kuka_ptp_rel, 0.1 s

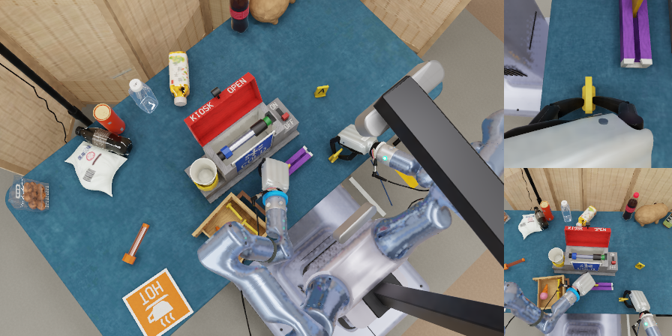R joints 2 -81 11 -110 -72 54 -27, 259 -234 26, -2 50 -87, 100 3 -1, 10, tips -2 84 127, 1 119 133, -11 89 83, -29 88 79, -49 93 78. L joints -89 -97 5 -109 20 71 60, 332 -17 52, 1 0 -100, 64 -77 1, 21, tips 8 72 133, 10 117 139, 16 85 84, 33 86 78, 51 92 73. Camera 204 194 1292, 16 -15 -98, -66 -75 1

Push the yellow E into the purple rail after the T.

R: PTP_REL {A1 0.02, A2 -0.49, A3 0.04, A4 0.01, A5 0.11, A6 0.36, A7 -0.48}
R: GRIP(0.0)
L: GRIP(0.0)
